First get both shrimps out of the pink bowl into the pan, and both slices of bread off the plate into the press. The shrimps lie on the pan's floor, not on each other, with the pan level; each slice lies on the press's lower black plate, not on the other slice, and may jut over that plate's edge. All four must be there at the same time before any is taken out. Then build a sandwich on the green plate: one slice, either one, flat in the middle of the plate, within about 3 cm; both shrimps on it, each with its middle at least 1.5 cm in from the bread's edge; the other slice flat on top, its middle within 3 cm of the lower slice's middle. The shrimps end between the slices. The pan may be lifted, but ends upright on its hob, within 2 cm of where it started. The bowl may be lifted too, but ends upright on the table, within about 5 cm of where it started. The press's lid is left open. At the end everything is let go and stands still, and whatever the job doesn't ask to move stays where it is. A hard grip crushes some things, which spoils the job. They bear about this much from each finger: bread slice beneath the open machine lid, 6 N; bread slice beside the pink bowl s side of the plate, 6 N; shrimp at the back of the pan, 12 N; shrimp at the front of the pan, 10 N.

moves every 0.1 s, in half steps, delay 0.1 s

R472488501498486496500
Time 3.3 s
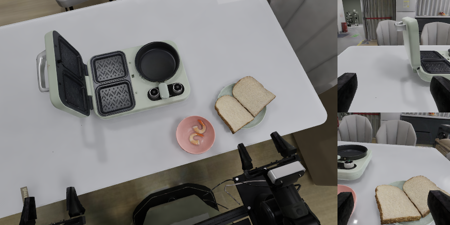C571 R561650281471515594595495530083 L423644244477506597597502523084

R443476502500470492500
R422460501502460489488
R415440503508458488488
R441432505513472495494
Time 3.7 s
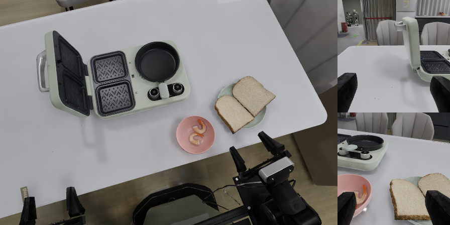C571 R552653280457523587589493546075 L423644244477506597597502523084

R444428508514476497500
R438430508514474497500
R434432507514472497492
R438432505515474498492
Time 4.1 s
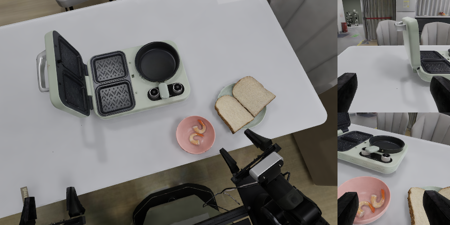C571 R542650279443527578578489561068 L423644244477506597597502523084

R441436505515478498500
R439438504515478498500
R425440501515474498492
R411442499515472498492
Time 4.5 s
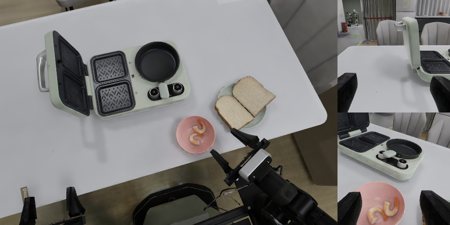C571 R533648278434529569568485571060 L423644244477506597597502523084

R404446498515474498490
R401452501514476497493
R421454506514484499500
R425468510510492495492
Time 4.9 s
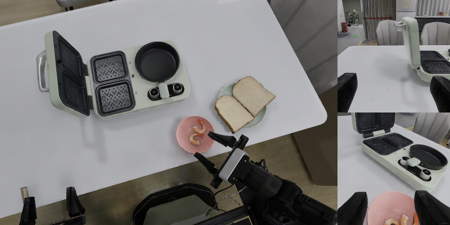C571 R520649276426533559555480581051 L423644244477506597597502523084

R423482510507496490493
R441478511507498493500
R455494510502504489500
R456508506497506486500
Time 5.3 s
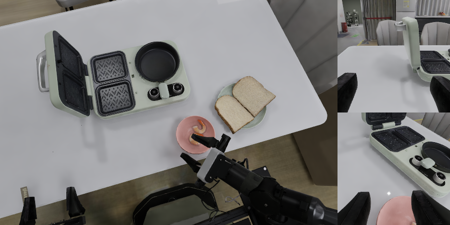C571 R511654276429543557551476582044 L423644244477506597597502523084

R463498504500502489500
R472502501497504489500
R474502495494504489500
R476506491494502489500
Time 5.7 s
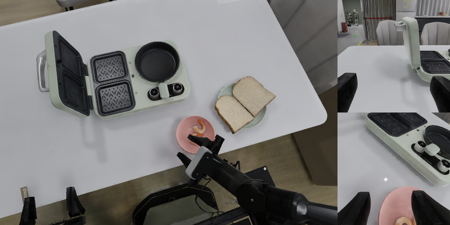C571 R510661277438553558553474580044 L423644244477506597597502523084

R474492492
R473486491497496500490
R470484488496496502490
R471484487494494500495
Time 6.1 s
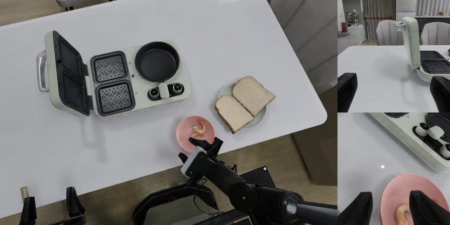C571 R512667276448562559556472578035 L423644244477506597597502523084

R470482488494494503500
R467480486496492504500
R464480486497490506500
R464480486497490506500
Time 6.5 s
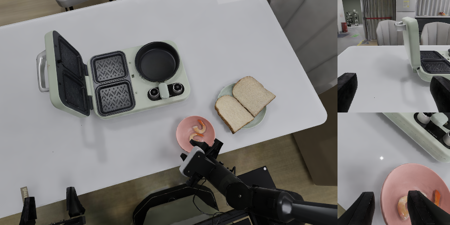C571 R514670276453566558557472577035 L423644244477506597597502523084

R463478487497490506500
R460472487497488509500
R459468489500488511500
R459466489501486514500
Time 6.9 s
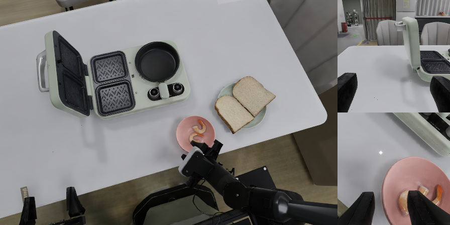C571 R514672275457569558557471577035 L423644244477506597597502523084

R457464490501486514500
R457464490501486514500
R456464489501486514500
R463470487500486511500
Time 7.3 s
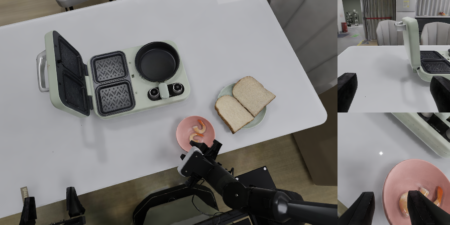C571 R513671275455568558557472577035 L423644244477506597597502523084

R474478490500490508500
R487486493500494506500
R494492497
R497494497
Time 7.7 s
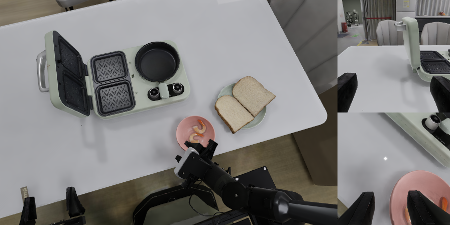C571 R509668274450567555554474580035 L423644244477506597597502523084

hold
hold
hold
hold
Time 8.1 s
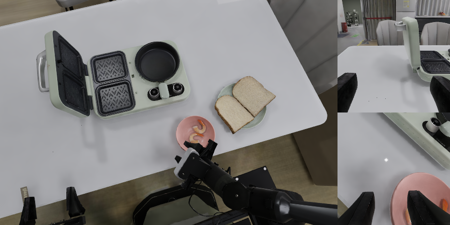C571 R509668274449566555554474580035 L423644244477506597597502523084

hold
R502522507
R501542514
R502558515499498499500
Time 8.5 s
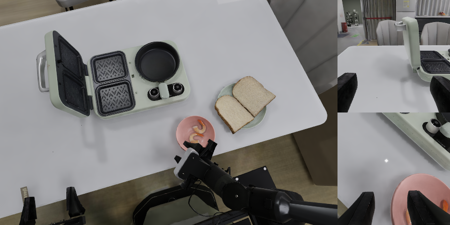C571 R508668274448565555554474580035 L423644244477506597597502523084

R506566517
R508560518
R509552522
R511540521
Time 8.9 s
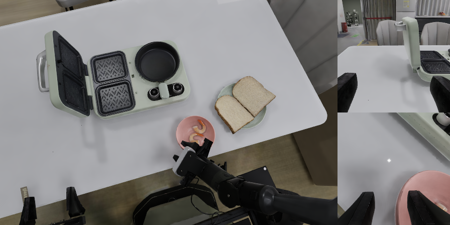C571 R507677276447566553551476582035 L423644244477506597597502523084

R512528519
R512516519504506501476
R512506519506508503476
R513502518507508501488
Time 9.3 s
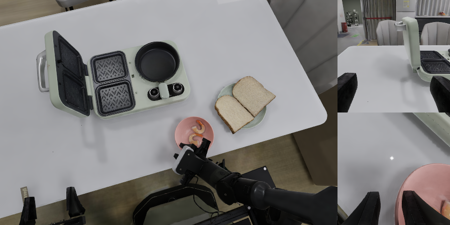C571 R507681276447568550549477584017 L423644244477506597597502523084

R513500518507508501500
R513500518506508500500
R513500518506508500500
R510498515506508500500
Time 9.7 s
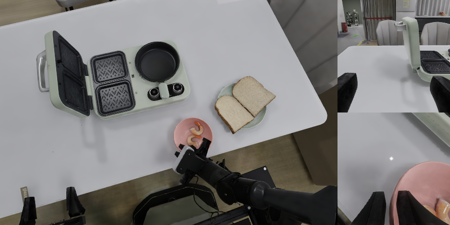C571 R507682277447568551550477583011 L423644244477506597597502523084

R509498511504506501489
R505498507503504500489
R503500503500500500493
R499498501500500500493
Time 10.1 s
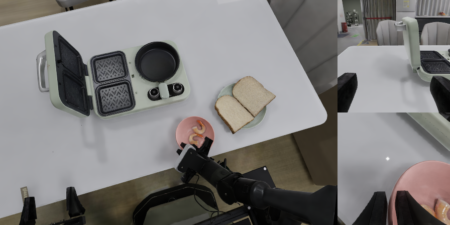C571 R509682278449567554553475581008 L423644244477506597597502523084

R497498500500500500493
hold
R497496497
R497486497
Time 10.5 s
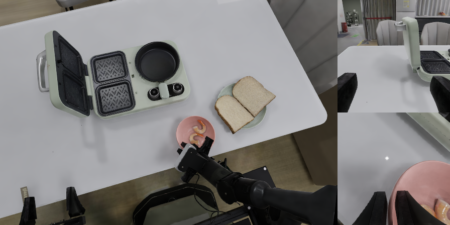C571 R509682279449567554553474581008 L423644244477506597597502523084

R496474499
R496456499
R493442499
R493456496
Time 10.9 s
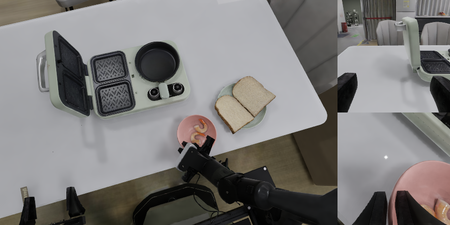C571 R510678279450567555553474580008 L423644244477506597597502523084

R491476495
R491488492
R488490492499494504493
R488490492499494504493
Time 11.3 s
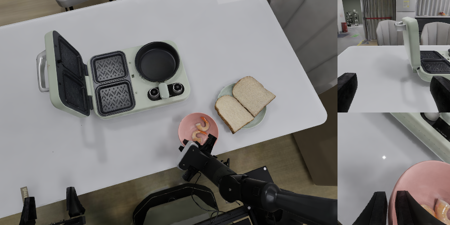C571 R511675280451567556554473579008 L423644244477506597597502523084

R488492492499494504493
R490492493
R493494496
R496496499
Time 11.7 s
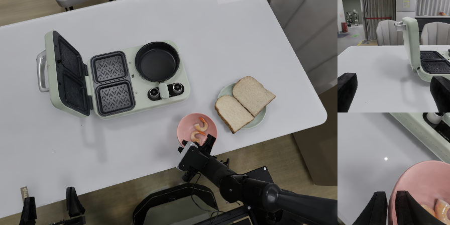C571 R509674279449567555553474581008 L423644244477506597597502523084

hold
hold
hold
hold
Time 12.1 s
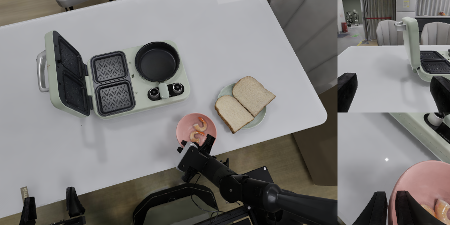C571 R509674279449566554553474581008 L423644244477506597597502523084

R472466518503502511493
R446434537508502524493
R428410551511502532493
R426406559510504534493
R429412565507506534493
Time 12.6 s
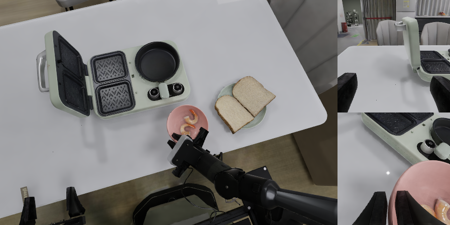C571 R499663284440556557556479580008 L423644244477506597597502523084

R432414570505506532493
R434416577504508534493
R435416584503510535493
R444428584501512531493
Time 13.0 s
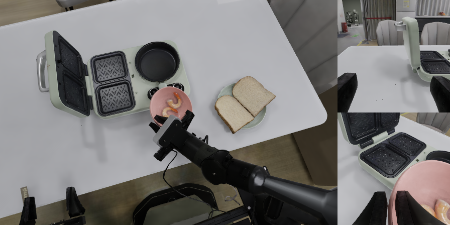C571 R486649295432543559561488578008 L423644244477506597597502523084

R455436581500512530493
R463442578500512527493
R469448583498512528493
R472450586498514528493
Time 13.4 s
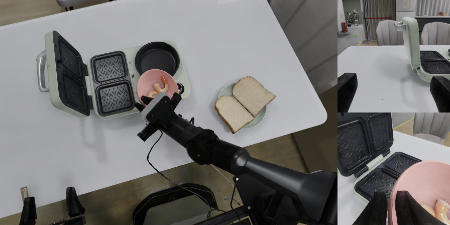C571 R476642308430535561566500575008 L423644244477506597597502523084

R475450589498514528493
R481456591497516527493
R485460595495516528493
R488462595495516528493
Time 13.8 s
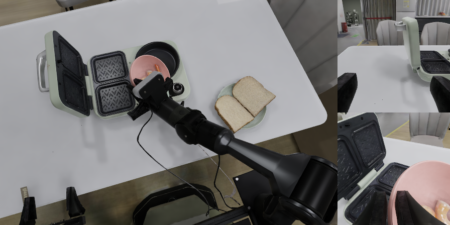C571 R471642320430533564570510571008 L423644244477506597597502523084

R494466595495516528493
R501468593495516528493
R505468589497516527493
R507458563502512524493
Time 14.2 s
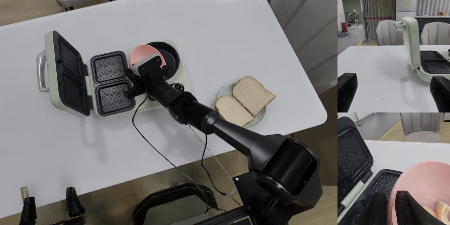C571 R469646335433534566574522564008 L423644244477506597597502523084

R508454553504512523493
R507448548505510521493
R509446546505510521493
R513444542506510520493
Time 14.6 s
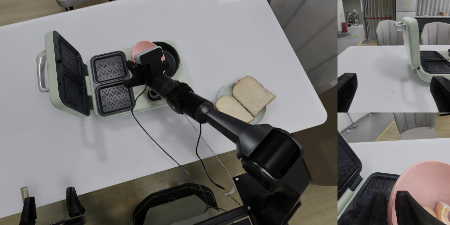C571 R469650343435535568576528558008 L423644244477506597597502523084

R511442535509508519493
R510438531509506519493
R510434528509506519493
R508430527512506519493
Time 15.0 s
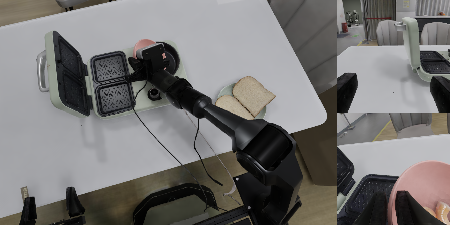C571 R469653348437536569577532555008 L423644244477506597597502523084

R509430525512506519493
R509430525511506518493
R508428521513506518493
R506424514513504518493
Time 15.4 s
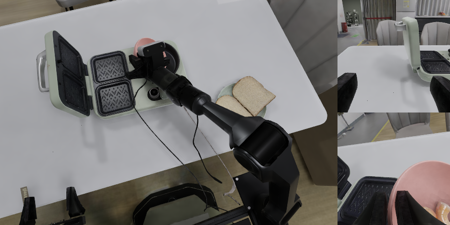C571 R470655351437536569578534553008 L423644244477506597597502523084

R507422510515504516493
R507420510515504516493
R507420510515504516493
R507418510515504516493
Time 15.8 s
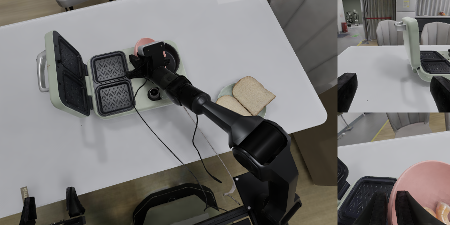C571 R470655351437536569578534553008 L423644244477506597597502523084

R506424508513504515493
R505436507513502512493
R503462503507500507493
R501486501
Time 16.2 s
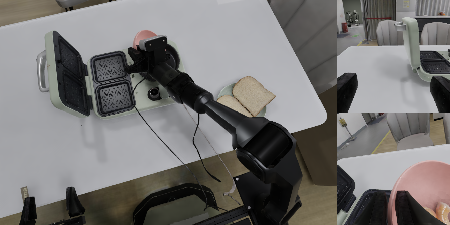C571 R470646352437528572577536554008 L423644244477506597597502523084

hold
R499504499
R499506499
R499504499
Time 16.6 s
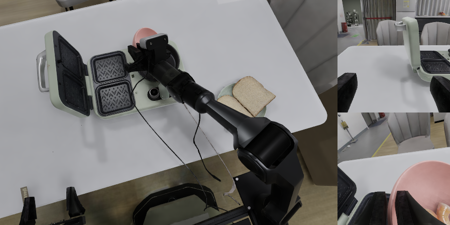C571 R470645352436527572576536554008 L423644244477506597597502523084

R499504499
R499504499
R499504499
R500504500
R500504500
R500504500
hold
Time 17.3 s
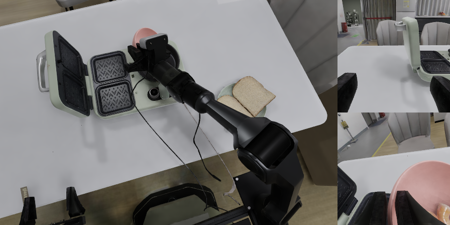C571 R470645352436527572576536554008 L423644244477506597597502523084

hold
hold
hold
hold
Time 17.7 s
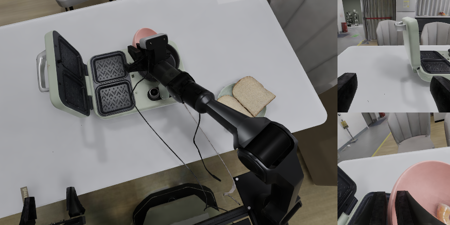C571 R470645352436527572576536554008 L423644244477506597597502523084

R502504504489504512493
R503504508481508523493
R505506513473512532493
R506510517472514534493
R509508519470514535493
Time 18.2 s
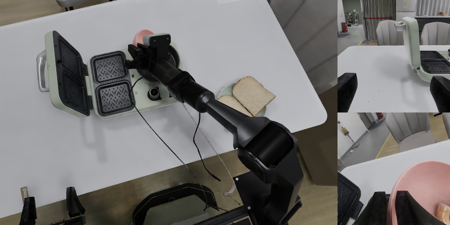C571 R470645353436527572574550546008 L423644244477506597597502523084

R511506521469514537493
R515502522469514537493
R516502521470514535493
R519502521470516535493
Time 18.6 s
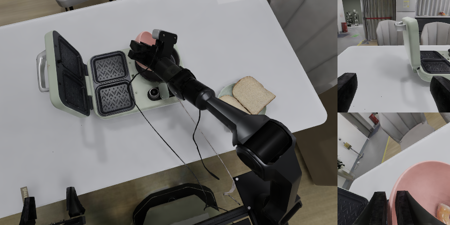C571 R472644356438526574564571529008 L423644244477506597597502523084

R521502522472516534493
R523502522470516535493
R525502523472516536493
R528502520472516536493
